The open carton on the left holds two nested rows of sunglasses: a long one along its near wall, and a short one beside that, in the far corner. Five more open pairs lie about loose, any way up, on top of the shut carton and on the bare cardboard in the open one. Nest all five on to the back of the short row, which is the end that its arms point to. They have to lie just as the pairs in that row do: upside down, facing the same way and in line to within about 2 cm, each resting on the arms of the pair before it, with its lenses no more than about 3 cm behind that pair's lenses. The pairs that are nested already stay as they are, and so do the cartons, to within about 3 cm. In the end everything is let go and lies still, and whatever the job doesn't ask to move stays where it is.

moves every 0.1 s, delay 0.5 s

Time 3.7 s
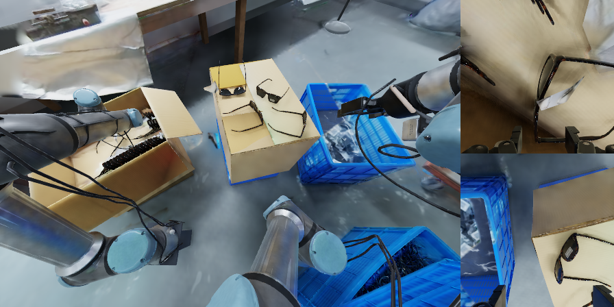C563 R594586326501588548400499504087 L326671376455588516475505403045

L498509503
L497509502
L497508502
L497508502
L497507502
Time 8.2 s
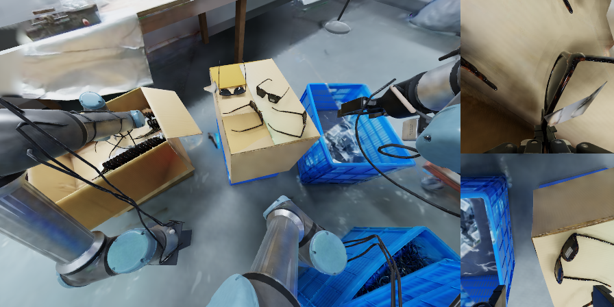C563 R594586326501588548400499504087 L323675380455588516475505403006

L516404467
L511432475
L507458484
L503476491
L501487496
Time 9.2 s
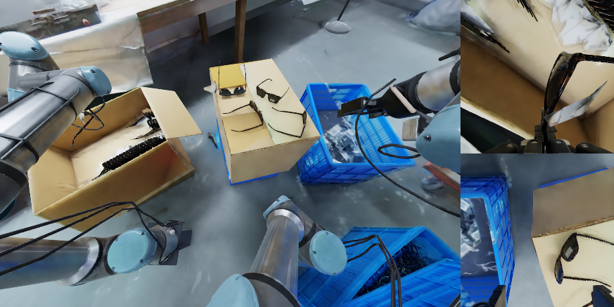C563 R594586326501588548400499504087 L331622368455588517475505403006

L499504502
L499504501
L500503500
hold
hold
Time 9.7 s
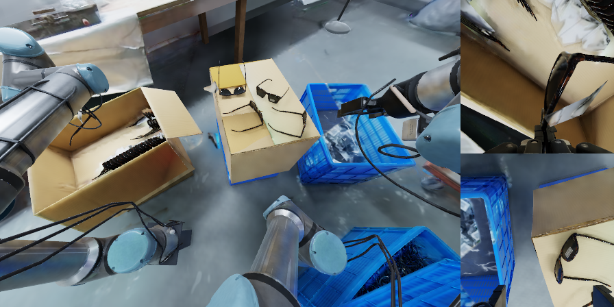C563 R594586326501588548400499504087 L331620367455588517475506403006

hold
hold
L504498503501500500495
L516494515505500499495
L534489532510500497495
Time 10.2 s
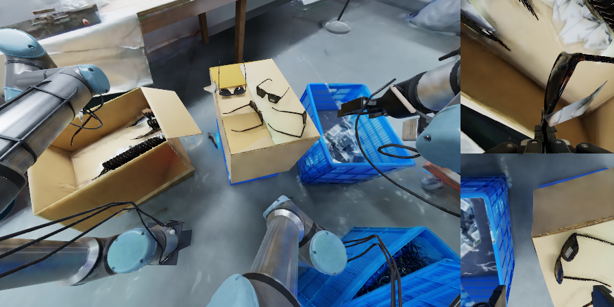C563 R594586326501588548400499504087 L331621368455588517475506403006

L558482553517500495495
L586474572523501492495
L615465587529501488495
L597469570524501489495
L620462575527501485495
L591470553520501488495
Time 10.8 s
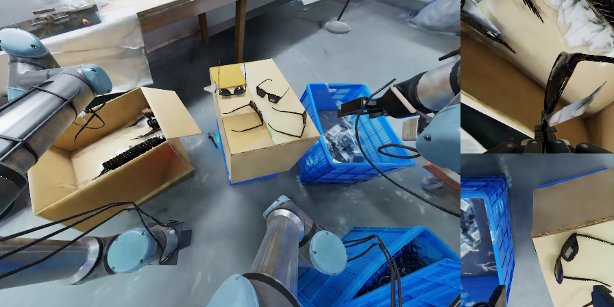C563 R594586326501588548400499504087 L334620371456588520475509404006

L620462559524502483495
L594469544519502486495
L630459549523503480495
L602466536518503484495
L640455538521505476495
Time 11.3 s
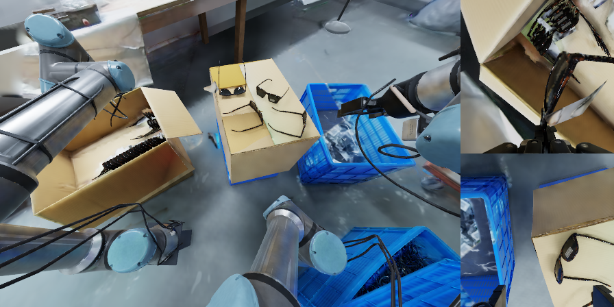C563 R594586326501588548400499504087 L363612393465584541476535409006

L610463526516504481495
L648451524519506473495
L615461515515505478495
L651448508517508470495
L617459503512506476495
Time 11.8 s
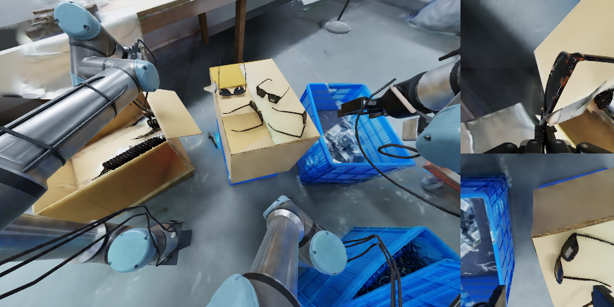C563 R594586326501588548400499504087 L396603407480578560482557420006

L651446492513509468495
L616458491509507475495
L646446477509510468495
L611457479507508475495
L637447463506512468495
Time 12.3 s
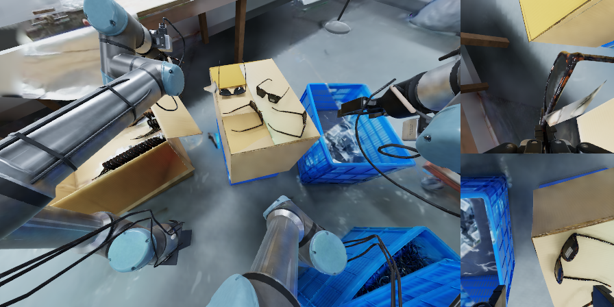C563 R594586326501588548400499504087 L431592414499569572493572431006

L604458469504509476495
L625449453503512470495
L594460461502510477495
L610452446501512472495
L616447434499515469495
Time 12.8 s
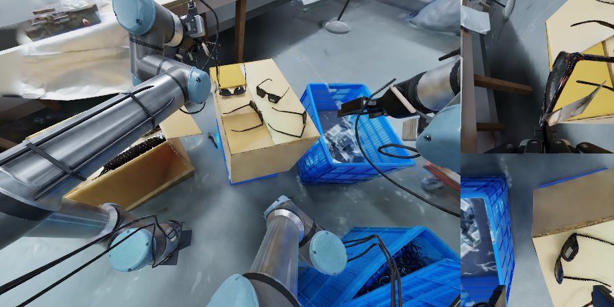C563 R594586326501588548400499504087 L471579412524557578510579439006

L593456444499512475495
L593454437497513474495
L584456437496513476495
L575460440496512478495
L559467450497510482495
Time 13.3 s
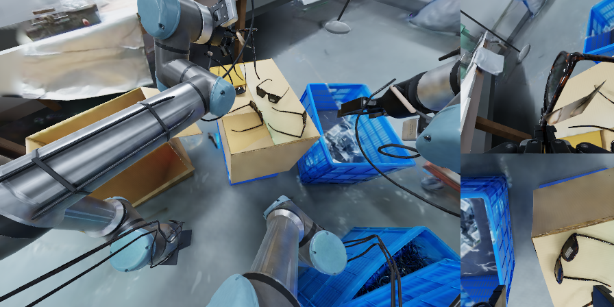C563 R594586326501588548400499504087 L505566401547545576525576440006

L539477465498507488495
L523485479499505493495
L512490488499503496495
L506493494
L503495497
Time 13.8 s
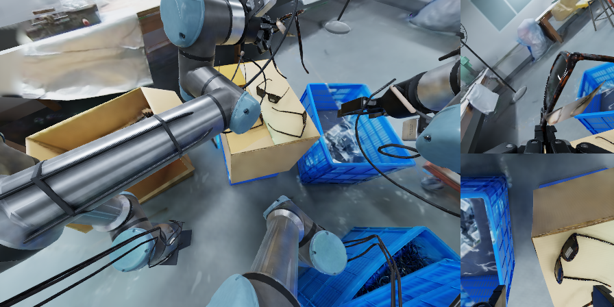C563 R594586326501588548400499504087 L536552381568530567537565433006

L501496498
L500497499
L500498499
hold
hold
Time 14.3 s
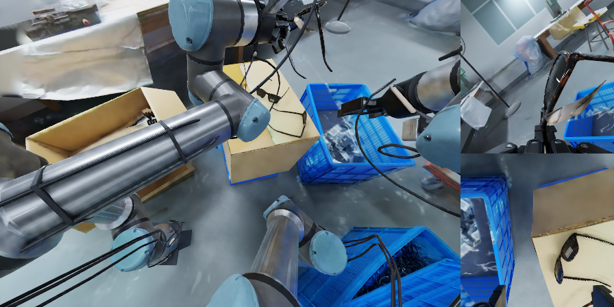C563 R594586326501588548400499504087 L543549374574526563538561430006

hold
L501509502
L504533504
L506565506
L505598505
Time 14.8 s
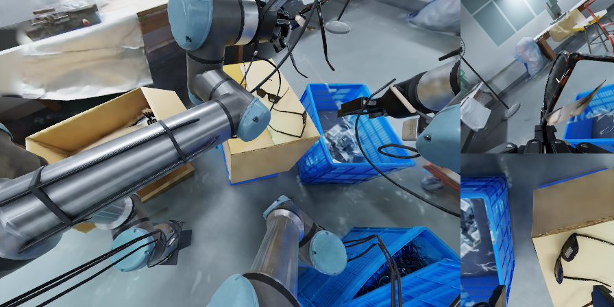C563 R594586326501588548400499504087 L544548373574525562538560430006

L502616502
L497617498
L494598496
L494568496
L495542497
L497523498
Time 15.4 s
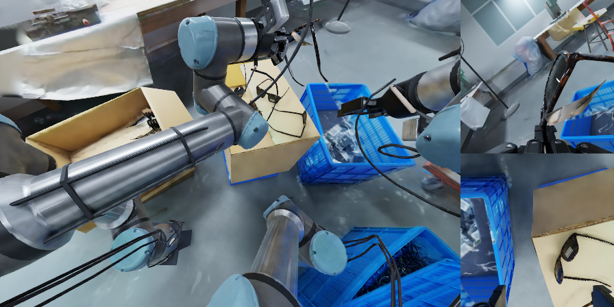C563 R594586326501588548400499504087 L545556374574525562538561430006

L498513499
L499508500
L499505500
L500502501
hold
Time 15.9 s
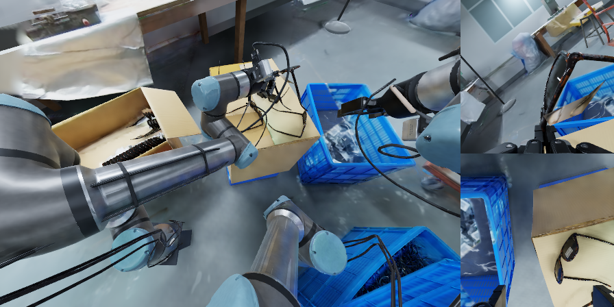C563 R594586326501588548400499504087 L544585374574525562538561430006

hold
hold
hold
L500498500
hold
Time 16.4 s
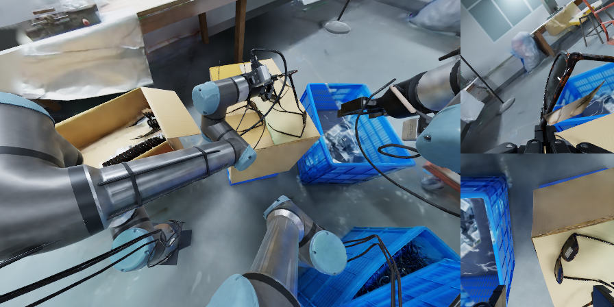C563 R594586326501588548400499504087 L544588373574525562538561430006

hold
R495500503500500504500
R483499513499502514500
R465496525497505530500
R446489539494509547500
R432479551489513562500
R425467560484518572500
R427456565479521576500
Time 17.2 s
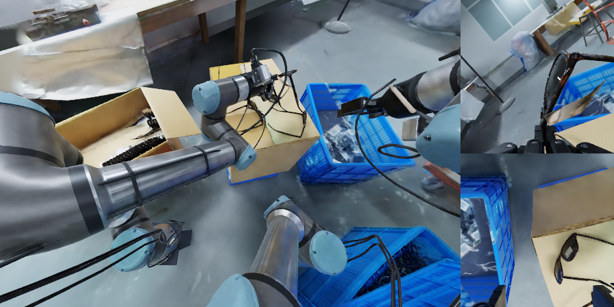C563 R594586326501588548400499504087 L544588374574525562538561430006

R437450567475522573500
R451451562475521565500
R466460550478516550500
R480472535485511533500
R489483521491506519500
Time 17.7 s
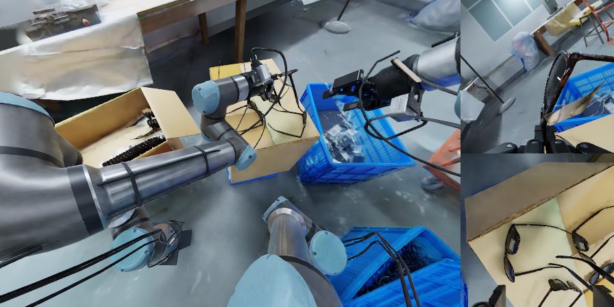C563 R577582338462582543414452515087 L543587374574525562538561430006

R495491511495503510500
R498496506498502505500
R499498503
hold
hold
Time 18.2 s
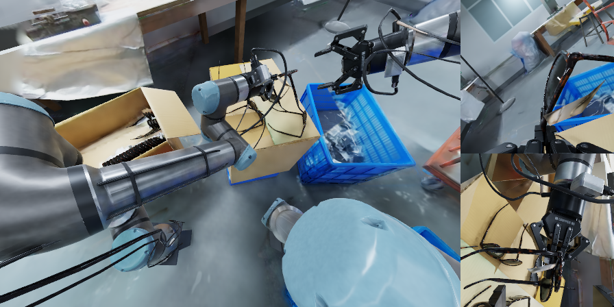C563 R563570355426556538461418543087 L543588374574525562538561430006

hold
hold
hold
R494505504
R480513513498501500500
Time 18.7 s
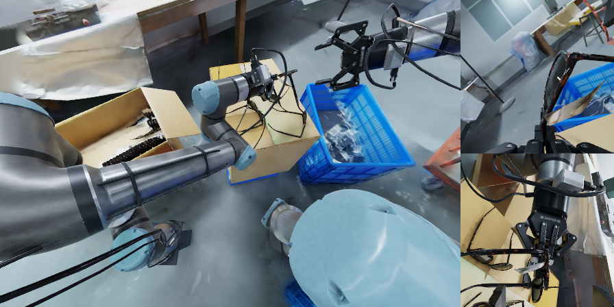C563 R562568357424552539467417546087 L543588374574525562538561430006

R465521520497502500500
R461522521497502501500
R468517516
R478510510
R487505505
R493502502
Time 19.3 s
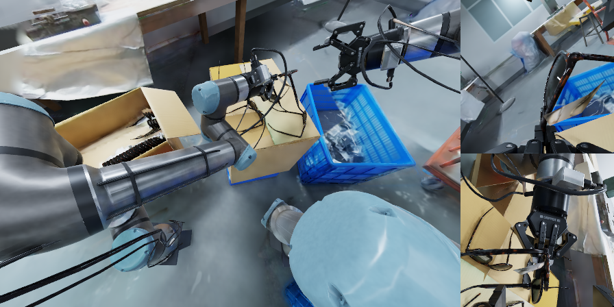C563 R561569358424552539468417546087 L543588374574525562538561430006

R497500501
hold
hold
hold
R500500499500500500460
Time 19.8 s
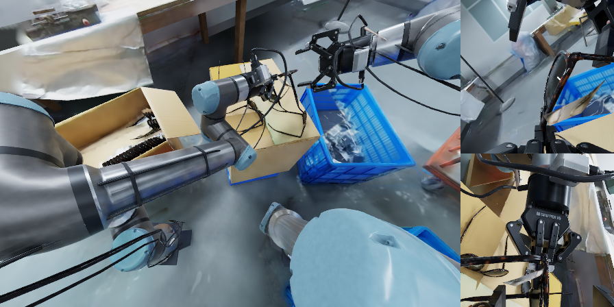C563 R552574363424552538469418549087 L543588374574525562538561430006

R500500499500500500460
R500500500500500500460
hold
R500500500500500500460
R500500500500500500460
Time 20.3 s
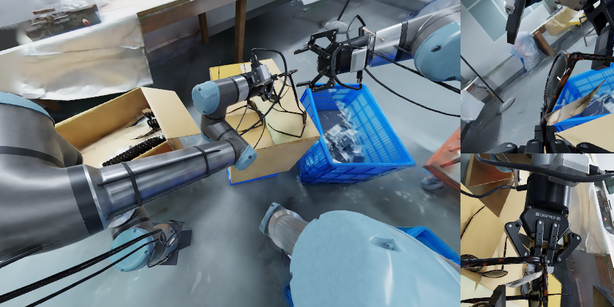C563 R551574363424552539469418549087 L543588374574525562538561430006

R500500500500500500460
R500500500500500500460
R500500500500500500465
R500500500500500500479
R500500500500500500491
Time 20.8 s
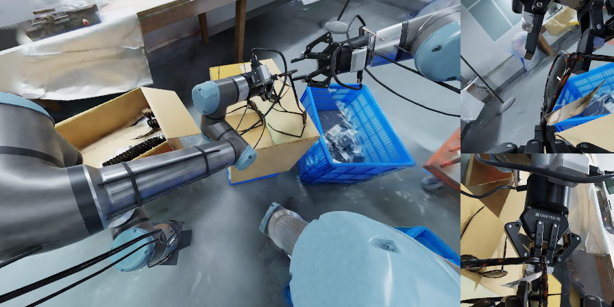C563 R551574363424552539469418549047 L543588374574525562538561430006

R500500500500500500493
R500500500500500500494
R500500500500500500494
R500500500500500500494
hold
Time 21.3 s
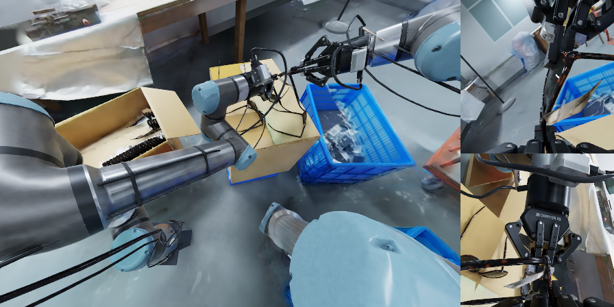C563 R551574363424552539469418549006 L543587374574525562538561430006

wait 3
L500500500500500500529
L500500500500500500529
L500500500500500500529
L500500500500500500529
L500500500501500500520
L500500500501500500506
hold
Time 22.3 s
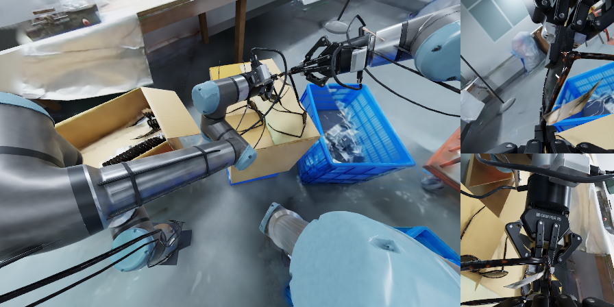C563 R551574363424552538469418549005 L543587374574525562538561430006

hold
hold
hold
hold
hold
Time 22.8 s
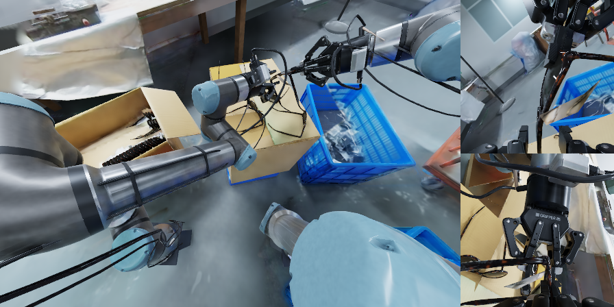C563 R551574363424552539469418549005 L544588374574525562538561430035

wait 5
L491496493
L475491479
L467488472
L471489475
L479492482
L488495490
L494497495
L497499498
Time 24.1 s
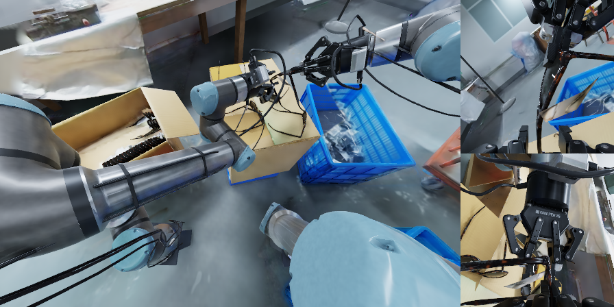C563 R551574363424552538469418549005 L541587372574525562538561431035

hold
hold
L502500502
L502500502
L502500502
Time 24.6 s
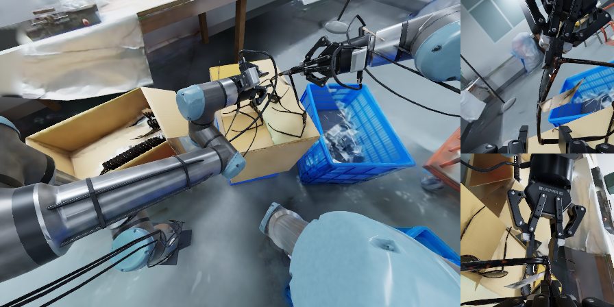C563 R551574363424552538469418549005 L535585366574525562538561431035

L502500502
hold
hold
hold
hold
hold
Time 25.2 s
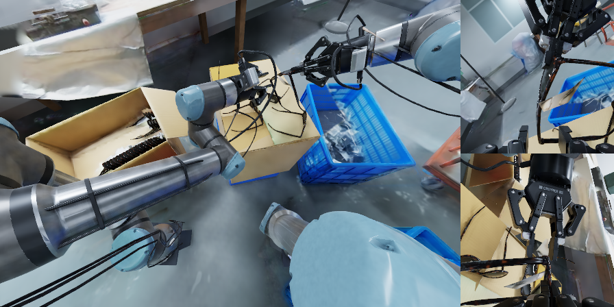C563 R551574363424552538469418549005 L535585366574525562538561431035

L494502499499500502500
L480507497499503507500
L459515494497507513500
L436523486496511519500
L416530476493515522500
L404533465491518522500
L403533455490519519500
L412528452490518515500
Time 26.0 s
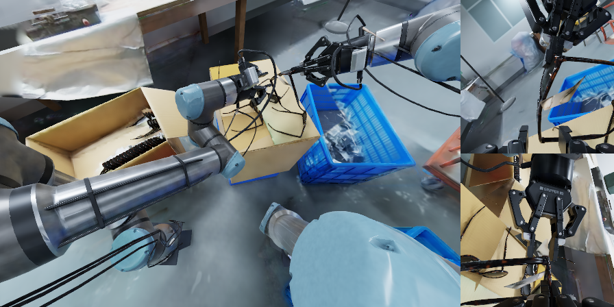C563 R551574363424552539469418549005 L534585367574526562536562430035

L431521457491514510500
L454514469494509506500
L473508480496505503500
L486505489498503502500
L494503494
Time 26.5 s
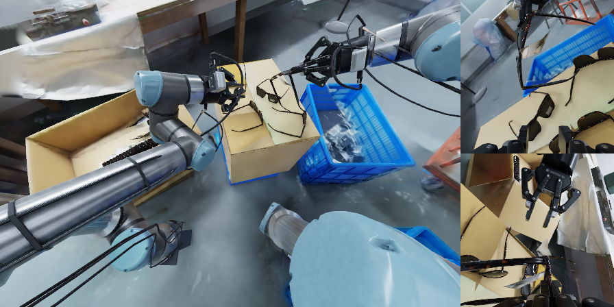C563 R551574363424552539469418549005 L510594360575546548512562422035

L497502497
L499501498
hold
hold
R500501500501499499495
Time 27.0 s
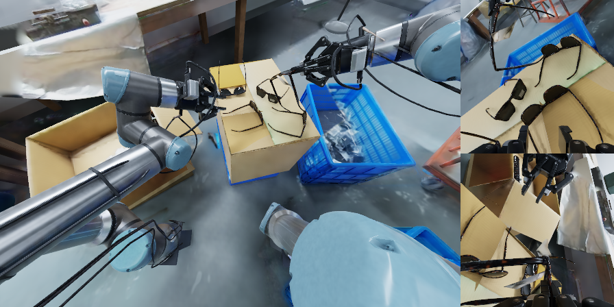C563 R551574363424552539469418549005 L496598351576554538500557418035

R497503498503497497495
R493507496505493493495
R487512494508488488495
R482517490512482483495
R477521488515477479495
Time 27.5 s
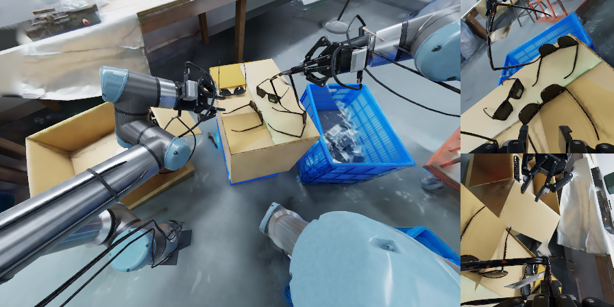C563 R551574363424552539469418549005 L496598350575554537499557418035

R474524486519471475495
R472527484522466472495
R471529483524462470495
R471531483526458467495
R471531483528454466495
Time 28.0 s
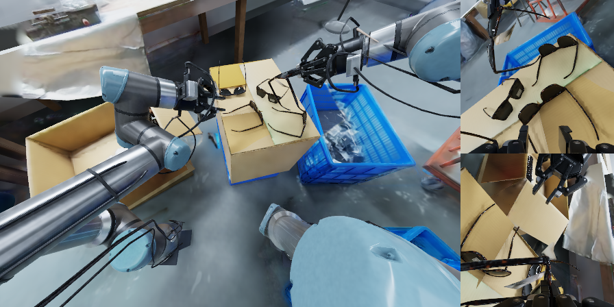C563 R549576361425556535458419540005 L496598350575554537499557418035

R472530484529451465495
R474528485530448464495
R476525487530446464495
R477522489530444464495
R478518491530444464495
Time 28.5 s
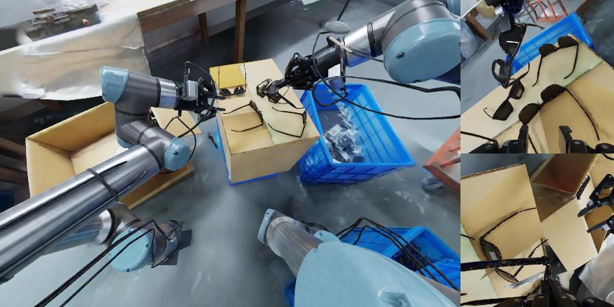C563 R541583357432569526430429507005 L496598350575554537499557418035

R479514493528444465495
R480510495527445466495
R481505497525447467495
R482502499524450468495
R483499500522453470495
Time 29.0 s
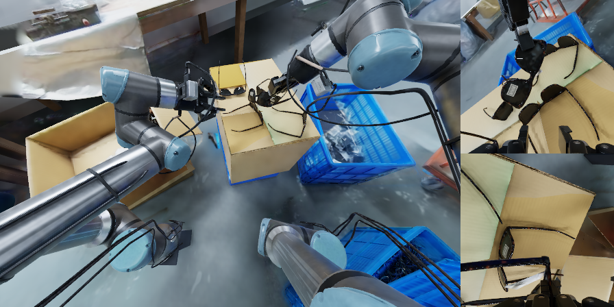C563 R533592352452586518424470442005 L496598350575554537499557418035

R484497500519457472495
R485495500517461474495
R486493500515466477495
R488493500512471481495
R490494500509477485495
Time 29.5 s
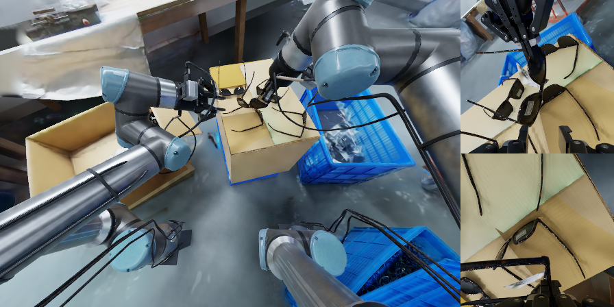C563 R527595351472593522461509409005 L496598350575554537499557418035

R493495500507484489495
R495497500504490493495
R497499500503494496495
R498500500501497498495
hold
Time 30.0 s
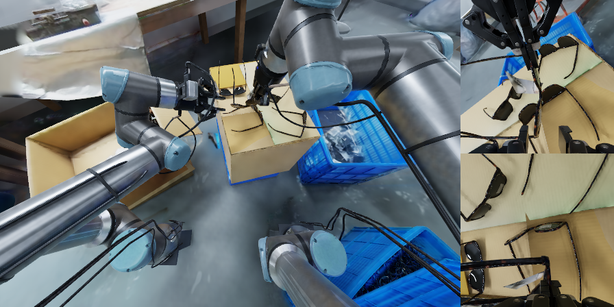C563 R522593351487594532510533406005 L496598350575554537499557418035

hold
hold
hold
L510507506
L530520517
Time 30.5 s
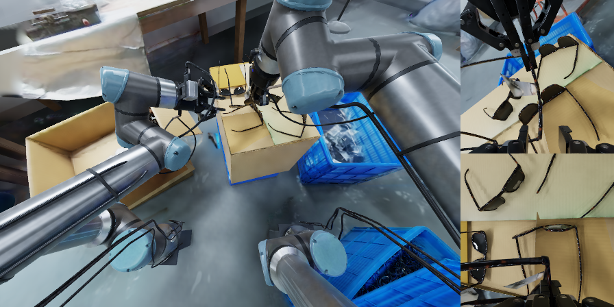C563 R521592351490593535522536409005 L496598350575554537499557418035

L540527521501499500500
L536524518
L526518513
L515510507
L508506504
L504503502
L502502501
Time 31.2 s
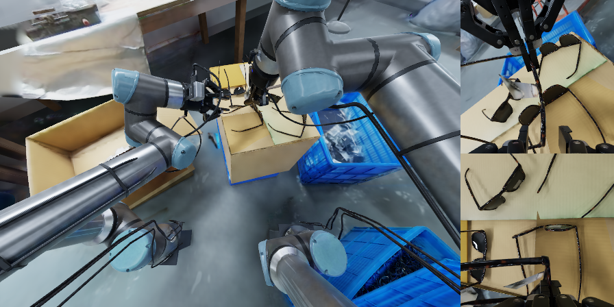C563 R521593351491593535523536410005 L499600353575554537499557418035

hold
hold
hold
hold
L500499499500500500466
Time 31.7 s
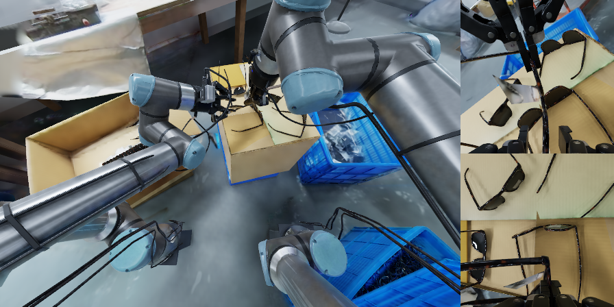C563 R521593351491593535523536409005 L505605356575554538500558418035

L500499499500500500466
L500499499500500500466
hold
L500500500500500500476
L500500500500500500490
hold
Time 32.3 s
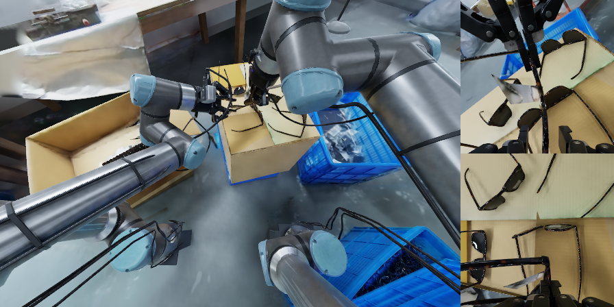C563 R521593351491593535523536409005 L506605356575554538500558418035

hold
hold
hold
hold
hold
